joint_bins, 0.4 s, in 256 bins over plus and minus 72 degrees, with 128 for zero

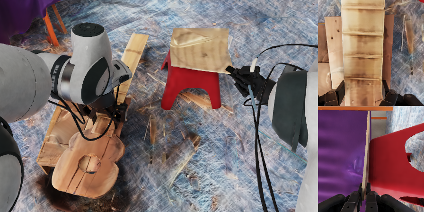R joints 3 33 -27 -125 114 86 -62, 640 -254 202, 65 76 0, 0 0 -100, 9. L joints -2 9 -12 -130 3 134 -3, 495 136 136, -8 1 -100, -23 -97 0, 65. Camera 3 -4 949, 56 -2 -83, -3 -100 1

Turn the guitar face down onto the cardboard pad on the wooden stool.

128 127 128 127 127 128 129 0 128 127 128 128 128 127 128 73
